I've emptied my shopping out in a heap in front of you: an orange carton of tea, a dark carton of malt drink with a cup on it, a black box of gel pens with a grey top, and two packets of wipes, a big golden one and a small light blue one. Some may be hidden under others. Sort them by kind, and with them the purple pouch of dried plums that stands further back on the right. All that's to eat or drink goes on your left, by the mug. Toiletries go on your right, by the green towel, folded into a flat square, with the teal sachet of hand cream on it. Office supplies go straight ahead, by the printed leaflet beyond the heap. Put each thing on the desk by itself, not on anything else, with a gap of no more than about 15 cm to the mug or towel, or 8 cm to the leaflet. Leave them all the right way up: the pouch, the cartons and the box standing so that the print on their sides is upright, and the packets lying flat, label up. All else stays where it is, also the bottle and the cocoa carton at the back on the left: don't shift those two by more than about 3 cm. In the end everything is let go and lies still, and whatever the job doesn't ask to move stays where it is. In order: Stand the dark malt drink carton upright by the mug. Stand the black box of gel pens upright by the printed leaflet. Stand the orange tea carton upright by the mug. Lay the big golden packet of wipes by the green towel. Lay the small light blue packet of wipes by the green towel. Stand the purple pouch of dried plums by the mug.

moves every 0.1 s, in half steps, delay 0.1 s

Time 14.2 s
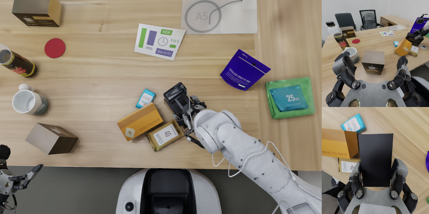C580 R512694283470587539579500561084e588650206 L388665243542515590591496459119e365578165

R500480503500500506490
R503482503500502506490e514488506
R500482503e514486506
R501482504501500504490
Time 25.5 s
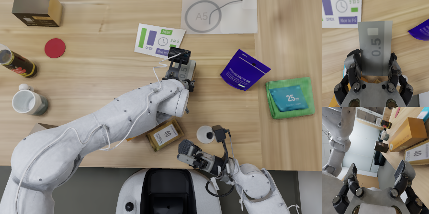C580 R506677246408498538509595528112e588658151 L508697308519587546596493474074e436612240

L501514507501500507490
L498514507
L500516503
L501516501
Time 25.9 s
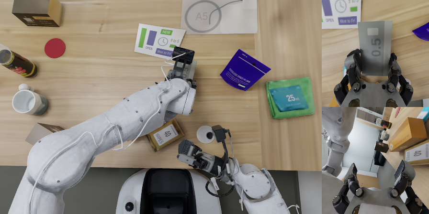C580 R506677246408498538509595528112e588658151 L509700309514588546597497474074e442613240

L500516503
L500516503
L499512501
L499506501501500501539
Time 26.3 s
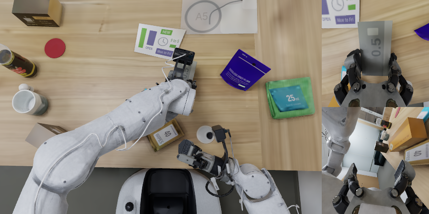C580 R506677246408498538509595528112e588658151 L509703309515587546597498474074e444615239

L497506500500500503539
L496506499500500503530
L496504499500500500511
L499504499
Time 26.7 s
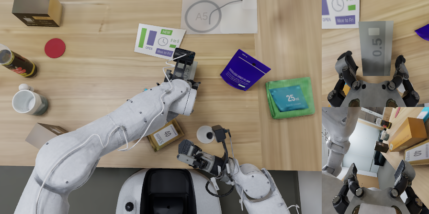C580 R506677246408498538509595528112e588658151 L509703309514587547597498474111e444615239

hold
hold
hold
hold
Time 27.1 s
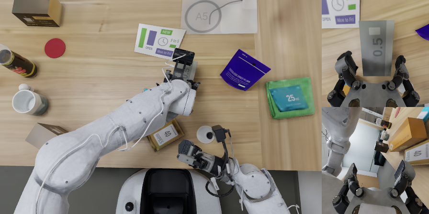C580 R506677246408498538509595528112e588658152 L509703309514587546597498474112e443615239

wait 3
R481506507504496496500 L497476491
R463512513509492495500 L495452483
R460508513513488493500 L483436486500502497500
R469506508517486489500 L475436485499504496500
R474502508520484486500 L455450493499504496500
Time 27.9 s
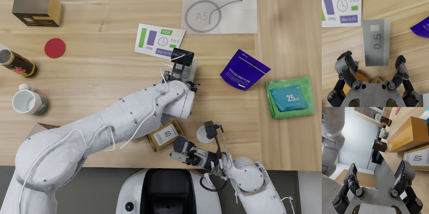C580 R500679248405501532513592536112e586660157 L507695305515588545596497473112e436610241

R473502507520482486500 L445464498500504494500
R473502509523482483500 L434476500500504494500
R472502508524480482500 L435482502
R472500508526480481500 L432486504500502497500
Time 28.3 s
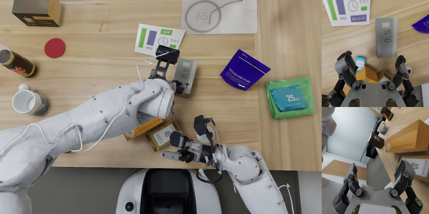C580 R496680250403509521518584552112e585662166 L495689305520587544595493470112e421605241

R472502508524480479500 L432490504e434498480
R470500507524480479500 L428492506501502499500e435500479
R469500508524480479500 L434494500
R467500509524480479500 L431494503
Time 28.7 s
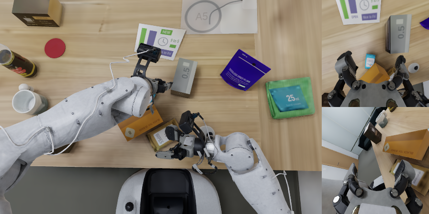C580 R491681253403522510522569568112e584662176 L482687305522587544595492468112e409604237

R467500509526480478500 L431492503501500499500
R466498508526482478500 L431492503
R465498506524482479500 L428494503501498501500
R465498506523480478500 L428494503503496503500
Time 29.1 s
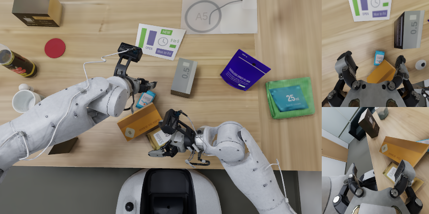C580 R485682255407537503523552583112e581662185 L468686305523587544594491468112e399602233

R466500508523480478500 L429494501e457502469
R467500509524480476505 L432494502503496503500e460504470
R467500506523480475505 L432496502503494503500
R470498507523482478500 L434494500504496504500
